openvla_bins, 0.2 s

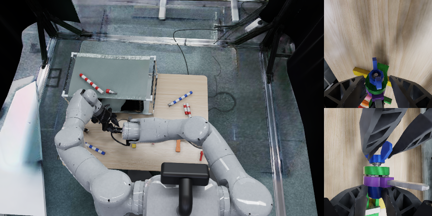R -185 127 1298, -26 9 96, 7 -99 11, 21. L -237 113 1299, 51 61 60, 5 -72 69, 34. Camera 1304, 0 -38 -92

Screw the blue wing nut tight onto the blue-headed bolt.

128 128 128 128 128 128 27 128 131 130 128 129 128 107
